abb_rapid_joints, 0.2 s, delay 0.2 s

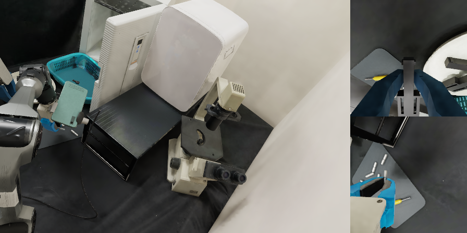R joints 49 96 -74 -17 62 -109, 302 -32 57, 30 5 -95, -82 -49 -29, 6. L joints 2 77 -53 -27 68 15, 255 164 63, 18 -36 -91, 75 65 -11, 15. Camera -108 -560 879, 71 23 -67, 57 -75 35
T_ROB_R: MoveAbsJ [49.0,96.3,-74.3,-16.7,61.9,-109.2], vmax, fine, tool0;
T_ROB_R: g_MoveTo 6.4;
T_ROB_L: MoveAbsJ [2.2,76.6,-53.2,-27.1,67.8,14.7], vmax, fine, tool0;
T_ROB_L: g_MoveTo 14.5;

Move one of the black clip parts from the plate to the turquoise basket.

T_ROB_R: MoveAbsJ [54.0,86.0,-60.9,-22.2,49.4,-48.8], vmax, fine, tool0;
T_ROB_R: g_MoveTo 1.9;
T_ROB_L: MoveAbsJ [-6.4,69.7,-41.4,-38.6,60.6,7.3], vmax, fine, tool0;
T_ROB_L: g_MoveTo 10.0;
